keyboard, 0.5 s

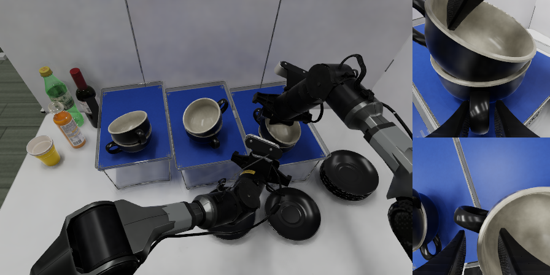R 152 492 446, -31 87 39, 91 38 -13, 29. L 158 565 379, 45 42 79, 86 1 -50, 22. Camera 732, 0 79 61, 100 0 0

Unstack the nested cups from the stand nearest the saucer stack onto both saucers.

R> x4 L> r1 x22
